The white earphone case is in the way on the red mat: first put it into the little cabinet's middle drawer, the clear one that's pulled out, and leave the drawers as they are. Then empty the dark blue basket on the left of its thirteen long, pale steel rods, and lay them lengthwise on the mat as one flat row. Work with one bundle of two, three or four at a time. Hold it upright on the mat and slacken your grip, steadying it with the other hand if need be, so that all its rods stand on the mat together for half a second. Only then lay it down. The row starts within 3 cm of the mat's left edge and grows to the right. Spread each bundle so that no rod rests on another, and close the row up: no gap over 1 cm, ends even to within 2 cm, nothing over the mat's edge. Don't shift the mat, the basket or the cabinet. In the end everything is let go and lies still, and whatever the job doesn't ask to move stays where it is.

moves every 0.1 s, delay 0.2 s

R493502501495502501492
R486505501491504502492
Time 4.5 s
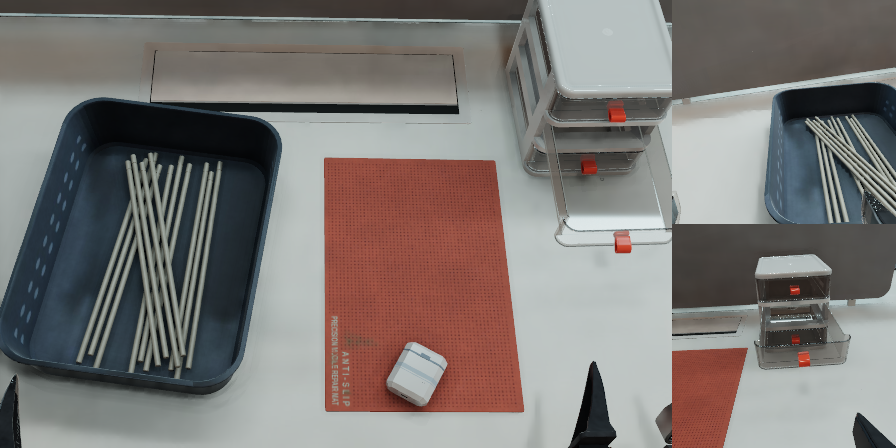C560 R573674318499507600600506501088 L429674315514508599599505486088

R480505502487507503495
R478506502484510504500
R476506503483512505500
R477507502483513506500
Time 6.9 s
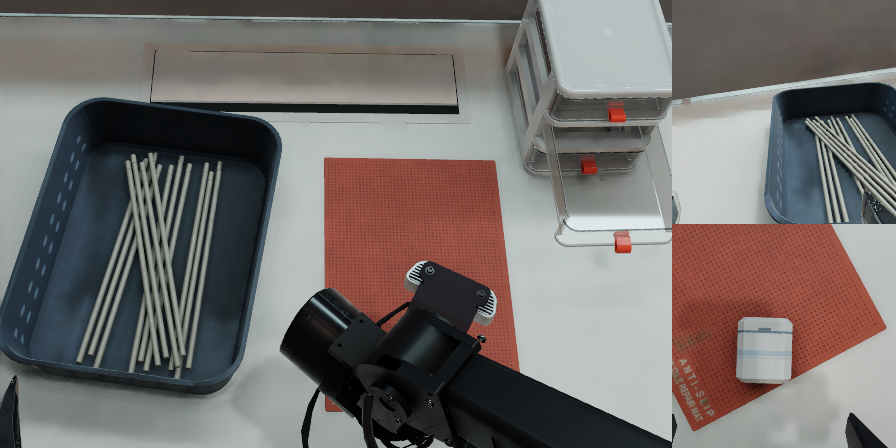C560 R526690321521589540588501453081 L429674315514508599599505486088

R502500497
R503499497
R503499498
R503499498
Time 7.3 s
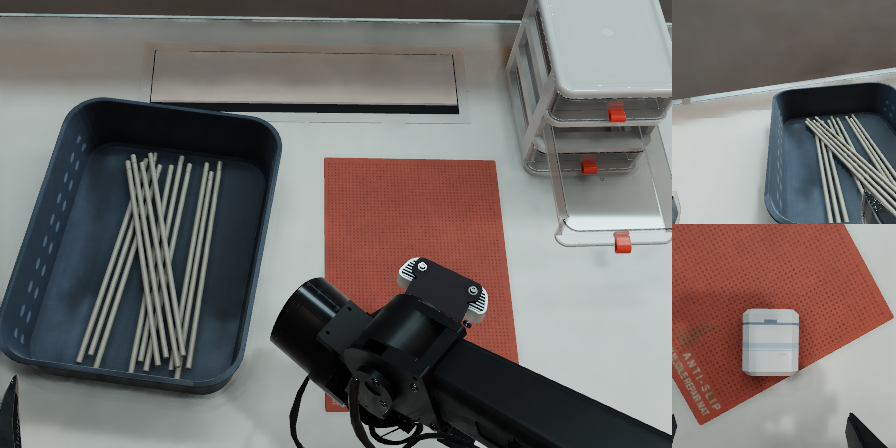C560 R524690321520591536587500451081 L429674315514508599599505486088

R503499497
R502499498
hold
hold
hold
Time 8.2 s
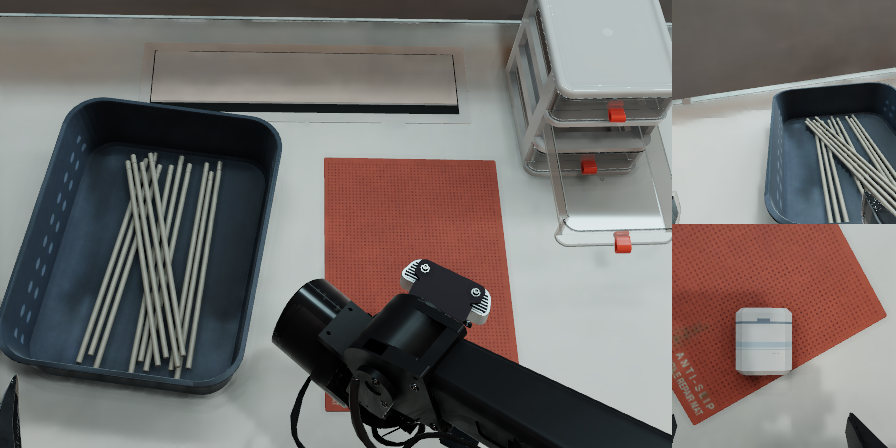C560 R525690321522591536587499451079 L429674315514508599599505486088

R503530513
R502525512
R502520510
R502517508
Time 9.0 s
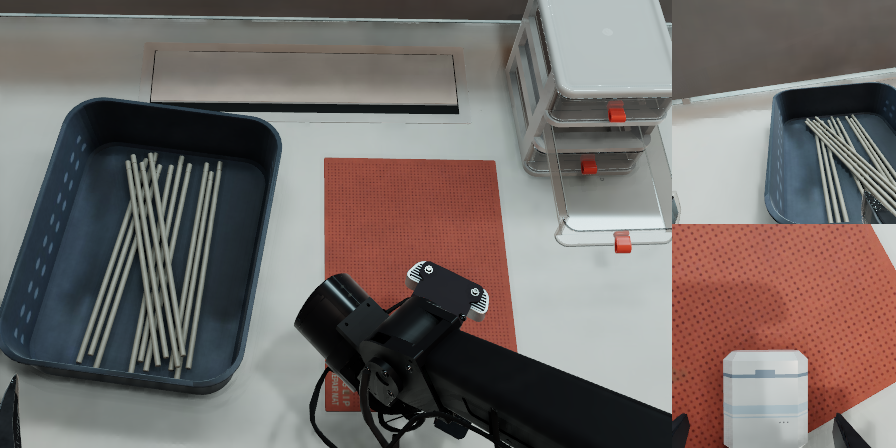C560 R528705328521591536587499450069 L429674315514508599599505486088

R502510503
R502510503
R501509502
R500507501500499499460
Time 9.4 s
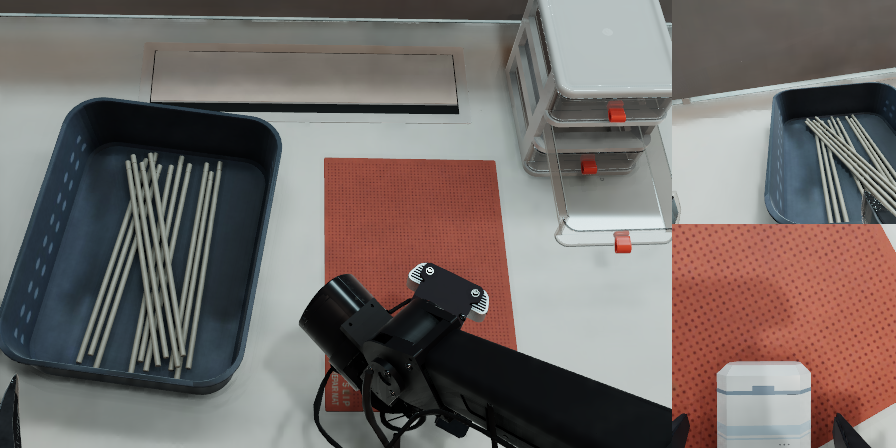C560 R528708329521591536587499450069 L429674315514508599599505486088

R500505500500499499460
R500503500500499499460
R501503500499499499460
R501502500499499499460
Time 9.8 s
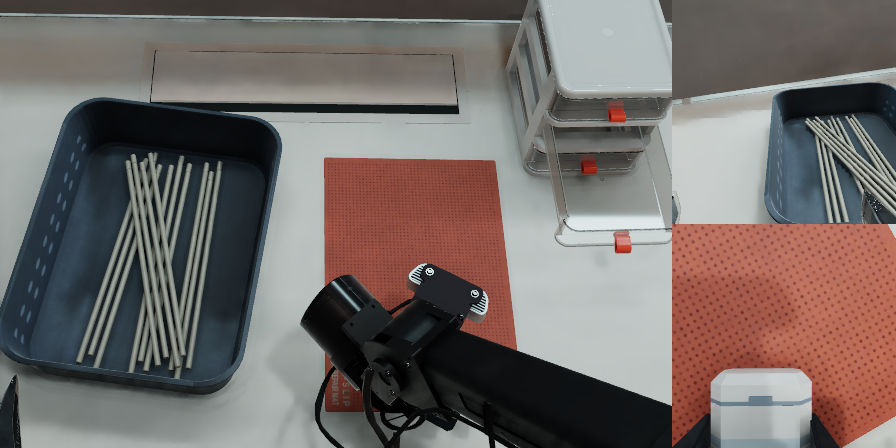C560 R529709329521591536587499450045 L429674315514508599599505486088

R501503500500499499460
R500502500
R500502500
hold
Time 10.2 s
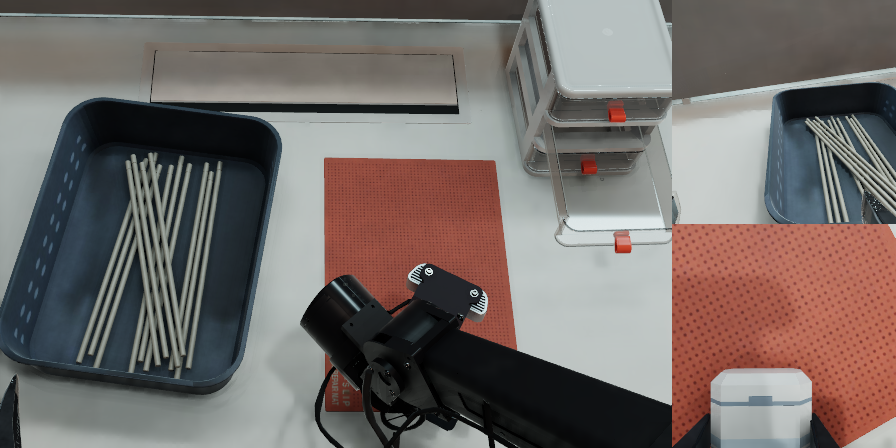C560 R529709329521591536587499451045 L429674315514508599599505486088

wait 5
R503488503
R507474505
R513455509
R515443511
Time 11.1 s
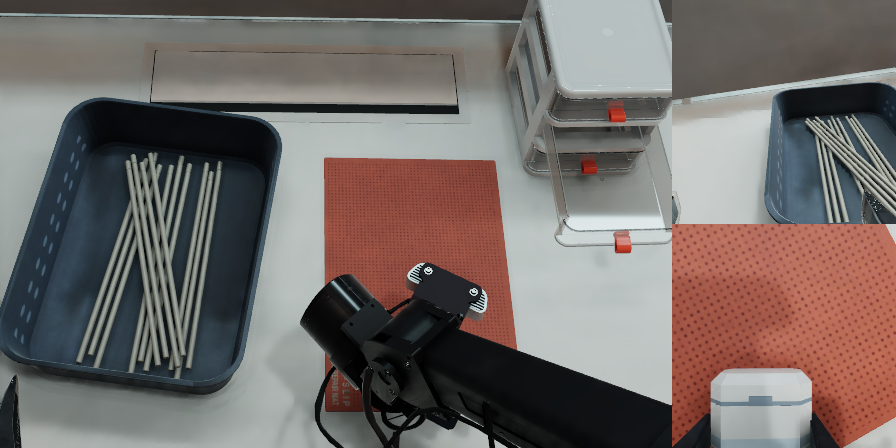C560 R529708330522591536587498452045 L429674315514508599599505486088

R522443515499497500490
R527448517498495500490
R530462519499493500490
R528474519499491500490
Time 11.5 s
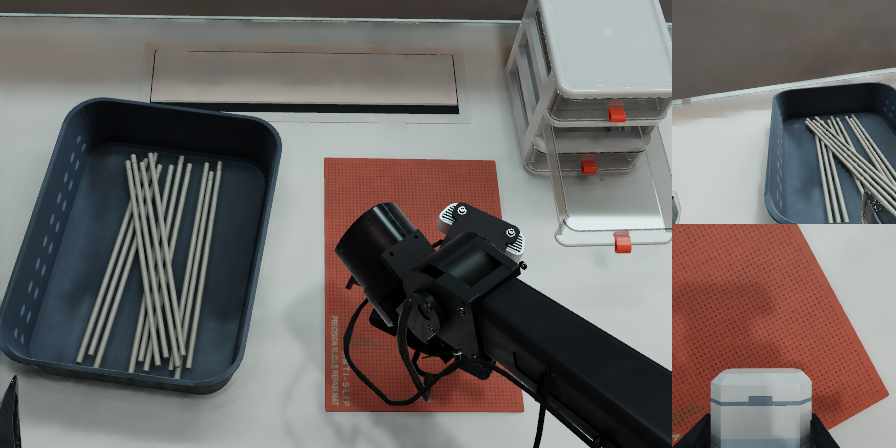C560 R535690337521591536588499452045 L429674315514508599599505486088

R527480519499490500490
R516485512500492500490
R517490514500492501490
R521493518501490501490
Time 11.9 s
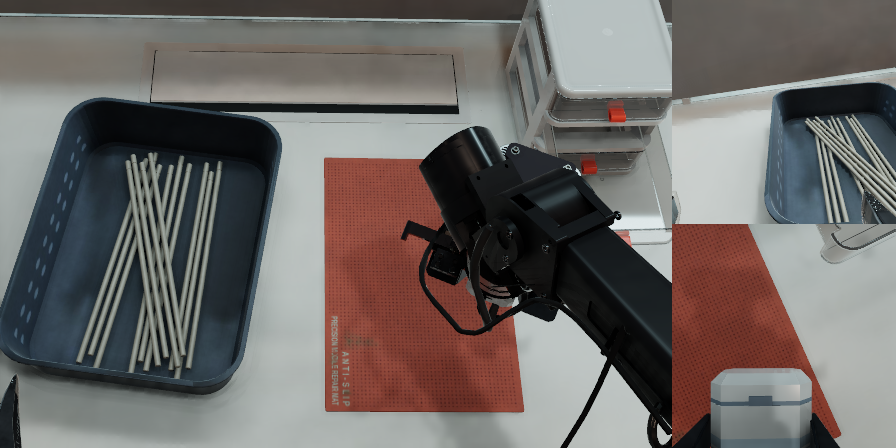C560 R546681344518591536591498459045 L429674315514508599599505486088

R529492525502489501490
R517493518502491501490
R515494518501490501490
R519495521501489501490
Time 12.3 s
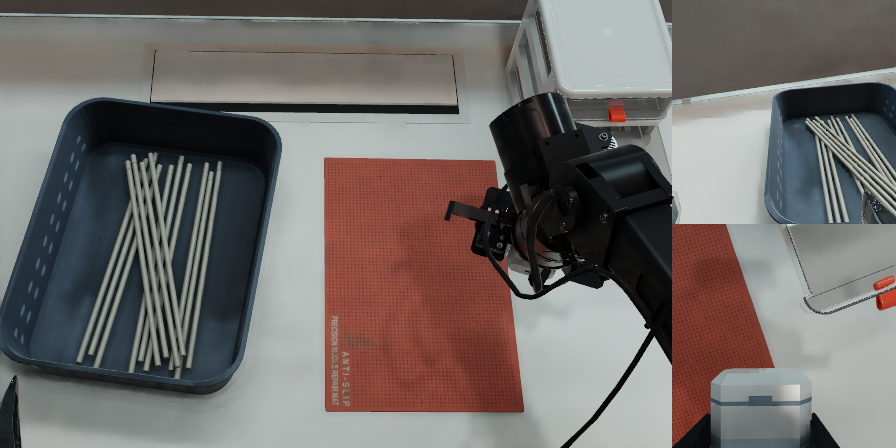C560 R555680351514592537595498469045 L429674315514508599599505486088

R528496526501489501490
R518495518502492501490
R516495518502491501490
R519494521502489502490
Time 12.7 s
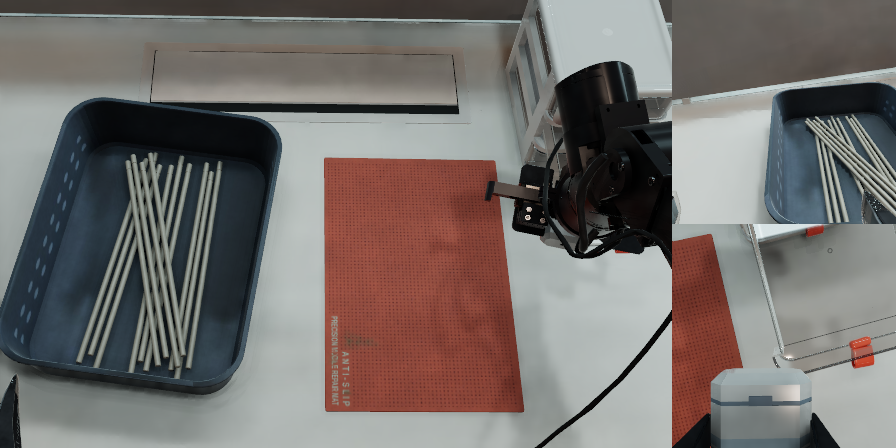C560 R564681358509592537598499479045 L429674315514508599599505486088

R527495526501488502490
R518495518501491501490
R515498516501491501490
R518502519501489501490
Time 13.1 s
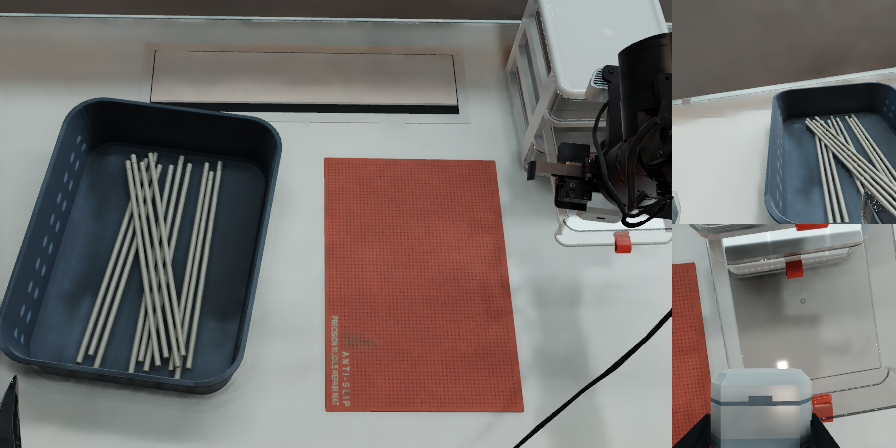C560 R573681366505592538599499489045 L429674315514508599599505486088

R523503522502489501490
R515512514502493501490
R502516507502495502490
R496518505502497502490
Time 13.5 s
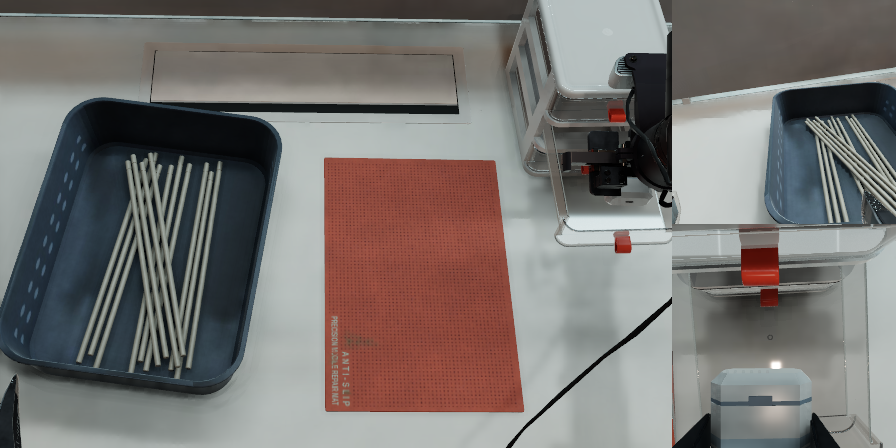C560 R581684372501593537600499499045 L429674315514508599599505486088

R497510504502498501490
R497506504503499501490
R497505504503499501490
R497505503
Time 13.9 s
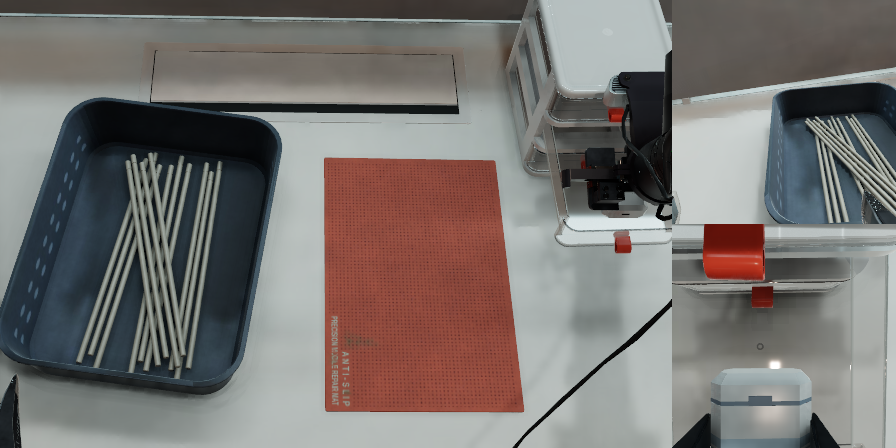C560 R582692373499593537600500502045 L429674315514508599599505486088

R497503504
R497503503
R497503503
R497504502
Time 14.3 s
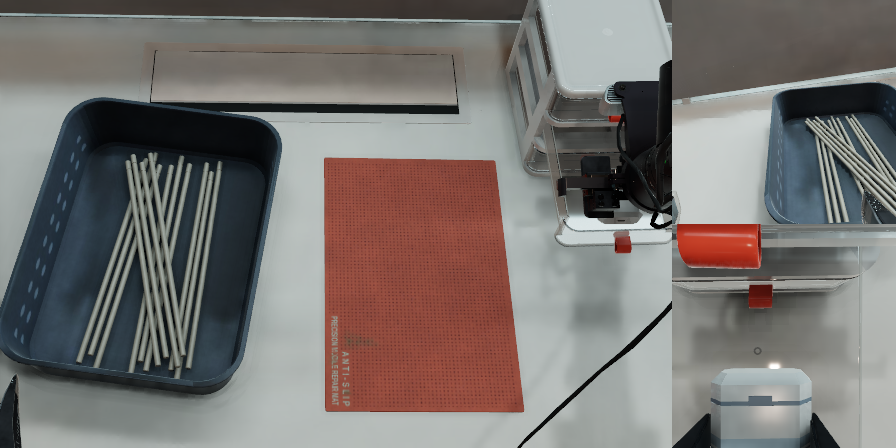C560 R582695373499593538600500502045 L429674315514508599599505486088

R497506500
R497505497
R497505494497500502490
R496505493497500502490
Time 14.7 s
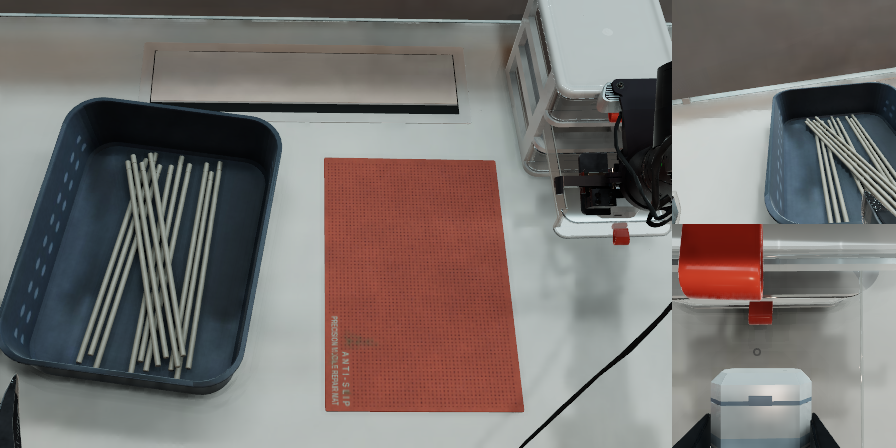C560 R582696375499591542600499503045 L429674315514508599599505486088

R496505493497500502490
R496505493497499502490
R496505492496499502490
R496505492496500502490
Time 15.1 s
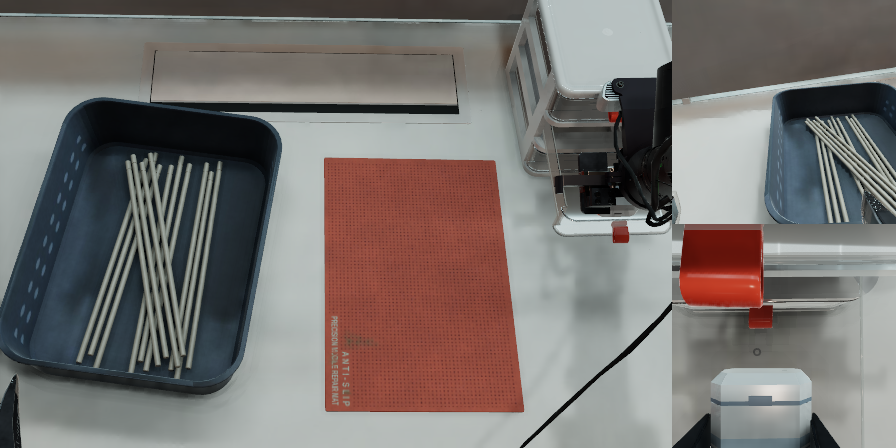C560 R582696376499590543600499503045 L429674315514508599599505486088

R496505492496500502490
R496504493496500502490
R496504493496499502514
R497504493497499502513
R497504495498500502511
R499496503
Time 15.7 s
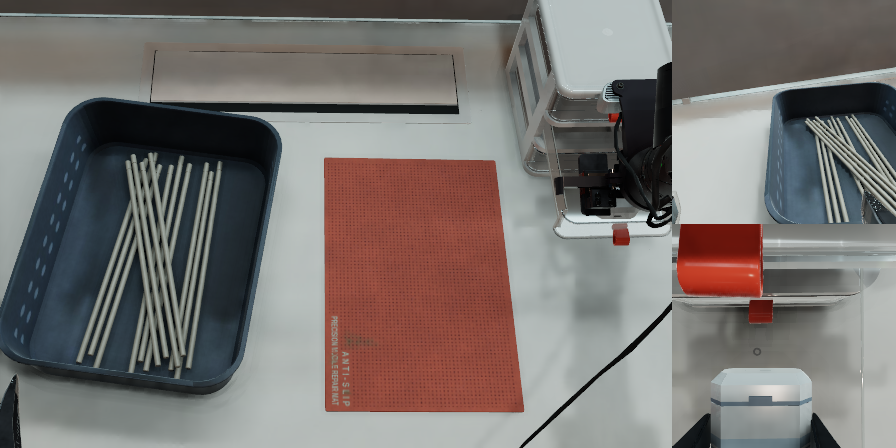C560 R581697374499592540600500503050 L429674315514508599599505486088

R499495505
R499495504
R500496503
R501483501
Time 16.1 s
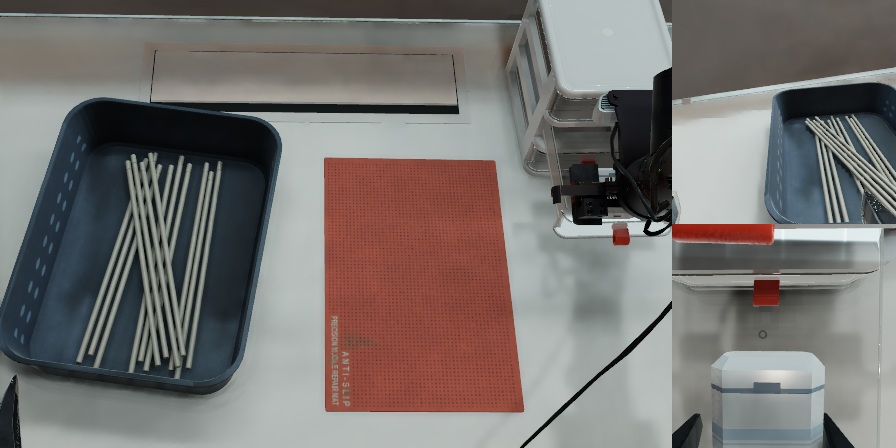C560 R581698373498593538600501503056 L429674315514508599599505486088

R501470500
R500460497 L502501503497499500470
R499458494501499500500 L505502506494499500470
R499461491 L505499508493498499481
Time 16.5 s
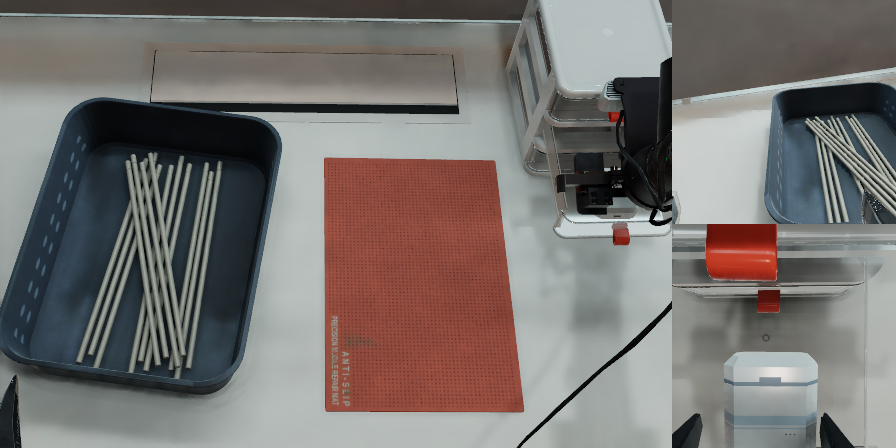C560 R581692374498592539600501503056 L429674315514509599599505485082

R496467481505497501500 L506496511491496498500
R492473472509495502500 L508498514489495498500
R492478474510495502500 L506499513490495499500
R491483477513494502500 L506499514489495499500
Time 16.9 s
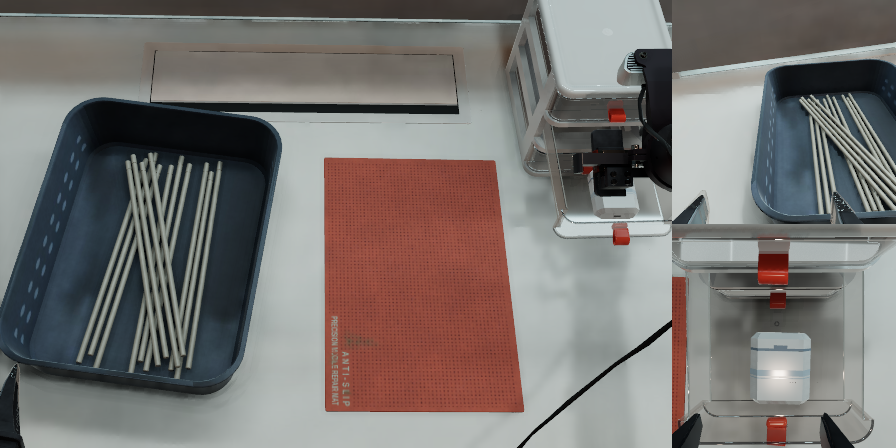C560 R579678369496590543600503505056 L432677318513522597599503486058

R490488472515493502500 L509500515486495498500
R491489477513493502500 L508502512488496498500
R490487479514493502500 L507504511487496498500
R489488474515493502500 L508505513485496499500
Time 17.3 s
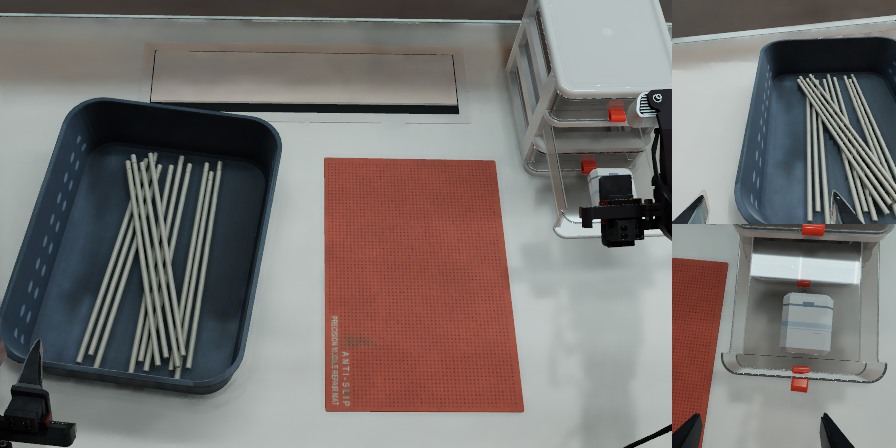C560 R576673357489583555599506512056 L436677324509538592600500490058

R491490477513494502500 L508502512488496499500
R491488478514494502500 L508505511487496499500
R489489474515493502500 L509505512485495499500
R490489476513493502500 L507504510487496499500
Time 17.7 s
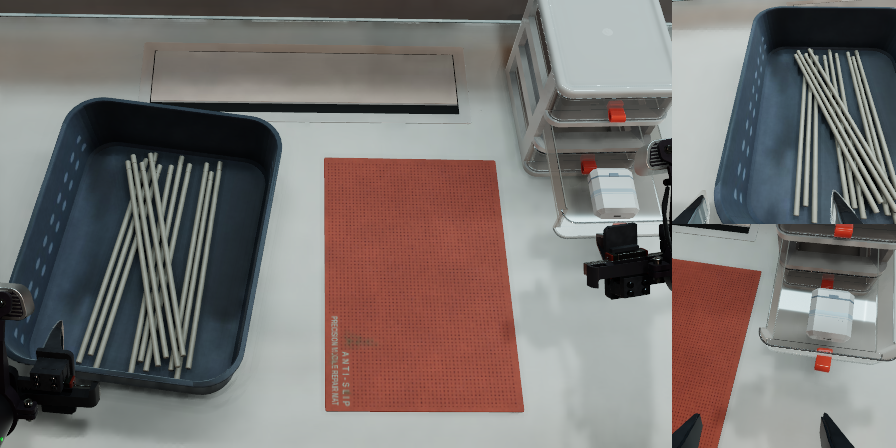C560 R572669347481573566598507520056 L439679328506553584600498494058

R490488477514493502500 L507505510487495499500
R489489473515493502500 L508505512485495499500
R489490476513494502500 L508504510487496499500
R489489476513493502500 L508505508486496499500
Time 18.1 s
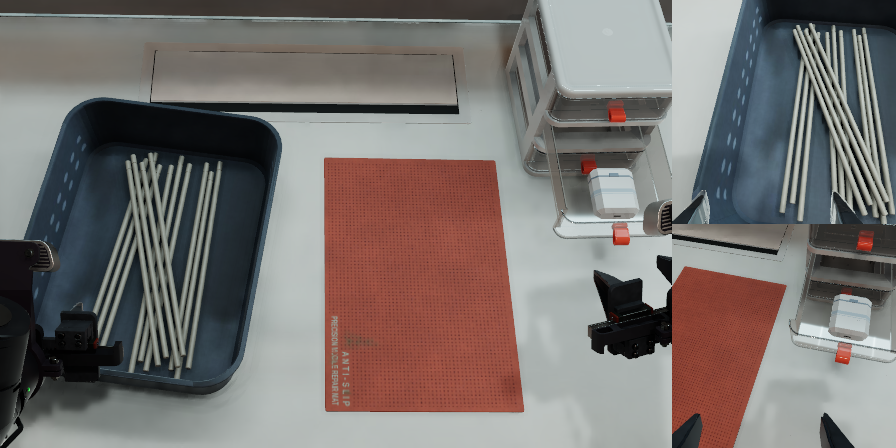C560 R569666336474560576596507528056 L442680333503567574600496500058

R489490472514493503500 L510506510484496499500
R490491476512493502500 L509505509486497499500
R489490476513493502500 L509506509484497499500
R488490472514493502500 L510506511481496499500
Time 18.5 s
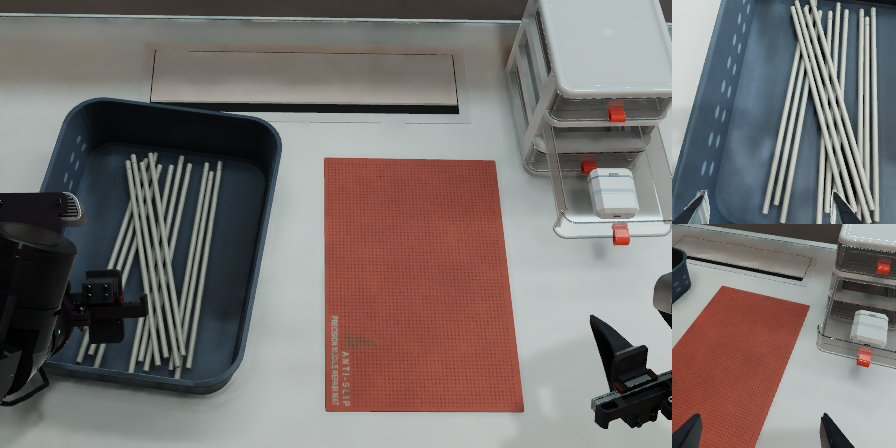C560 R565662325466545582593505536056 L446682339500579561600496505058

R491492481509495502500 L512507513479495498500
R496497494503497501500 L512508512478494499500
L512508511478494499500
L511507510478495499500
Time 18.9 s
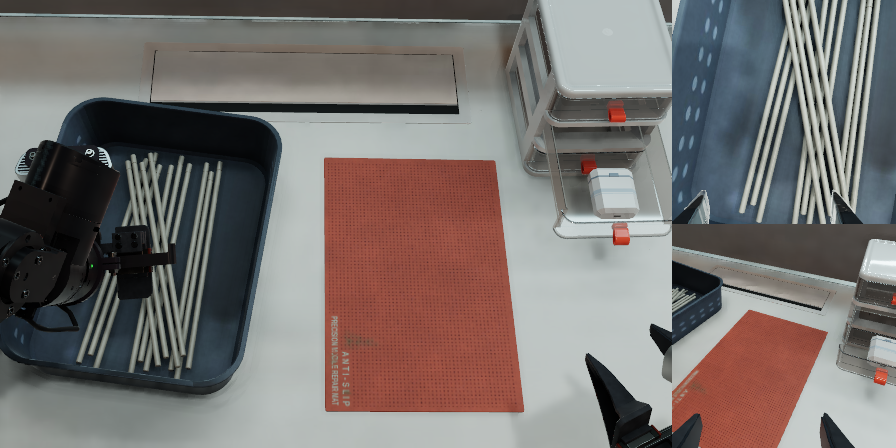C560 R562658317459532585590502543056 L451683345500591542599495511058

L506505502485496500500
L504504500486497500500
L505502502487497500500
L506503504487497499500
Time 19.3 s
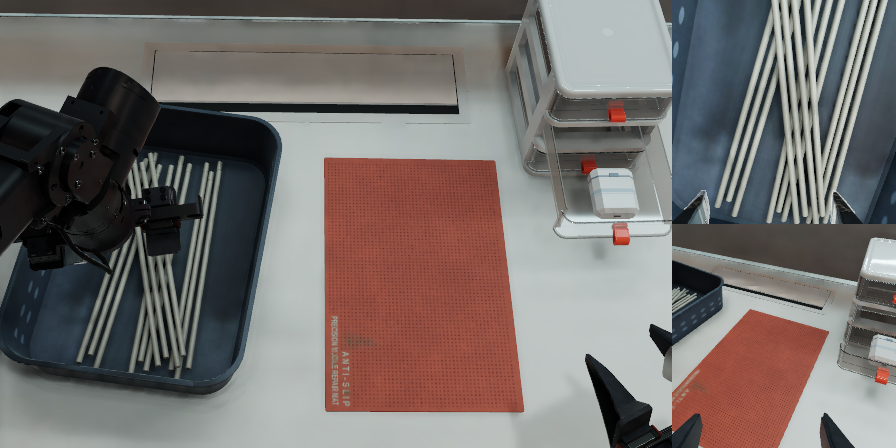C560 R562658317459532585590503543056 L455686351500598522599497517058

L503503500489497500500
L502501499491498500500
L502501499491498501500
L502501500491498501500
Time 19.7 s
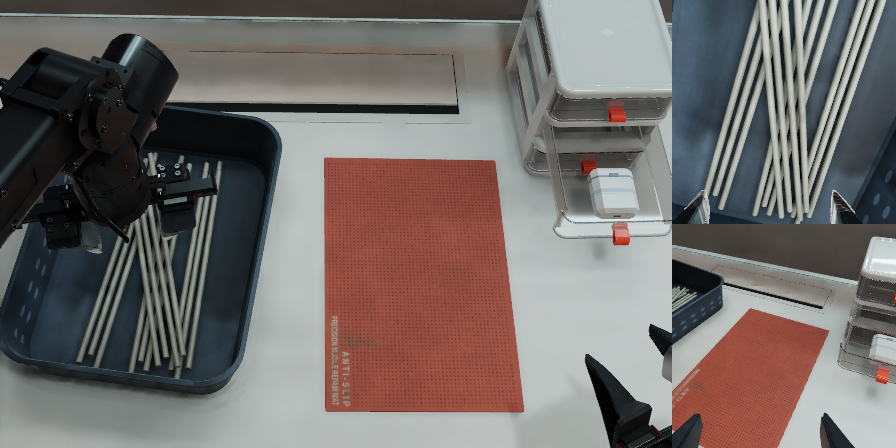C560 R562659317459533585590503543056 L458687354501600510598498520058

L501501499491498500500
L501501498491497500500
L500500497493498500500
L498500494496499501500
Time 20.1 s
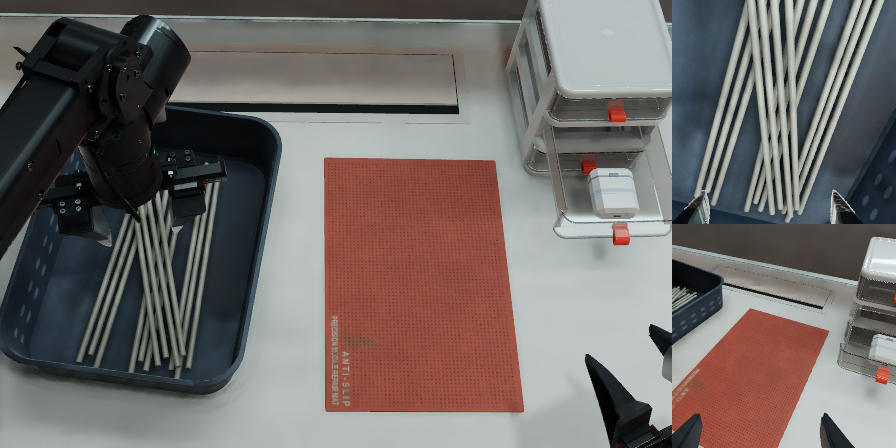C560 R562659317459533585590503543056 L460688357501600502598499522058

L497498494
L498497496
L498496497
L498496496
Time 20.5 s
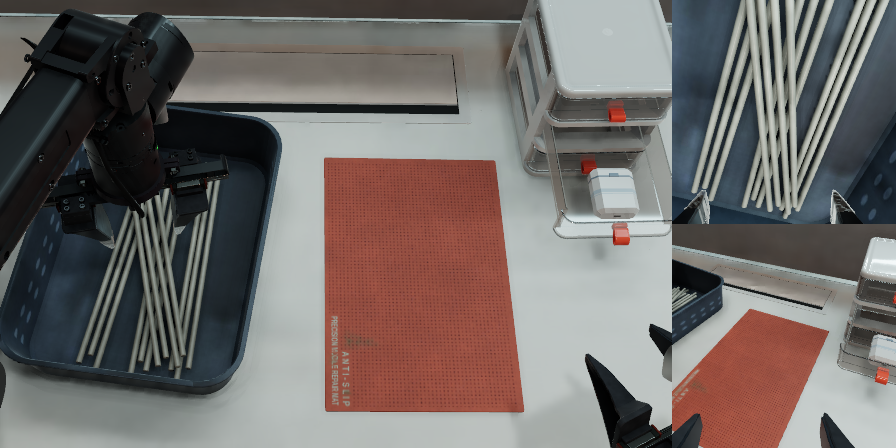C560 R562659317459532585590503543056 L460689357501600498597500523058

L498497496
L498498498
L499499499
hold
